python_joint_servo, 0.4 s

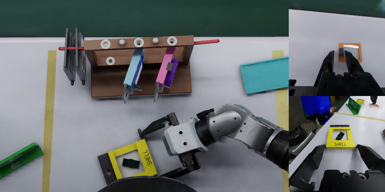R joints -44 -52 70 1 33 -14 51, 155 -4 17, -31 83 -45, 94 35 0, 81. L joints -8 91 -33 21 -92 15 -13, 262 414 19, 63 11 -77, 14 -99 -2, 26. Camera 87 5 847, 22 1 -98, 0 -100 -1
right.servo_j([-0.766, -0.906, 1.222, 0.011, 0.583, -0.236, 0.882])
right.gripper.move(0.081)
left.servo_j([-0.132, 1.589, -0.577, 0.372, -1.599, 0.261, -0.223])
left.gripper.move(0.026)

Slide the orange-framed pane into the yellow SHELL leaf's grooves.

right.servo_j([-0.767, -0.904, 1.227, 0.011, 0.584, -0.238, 0.881])
right.gripper.move(0.078)
left.servo_j([-0.127, 1.590, -0.575, 0.368, -1.604, 0.259, -0.225])
left.gripper.move(0.025)
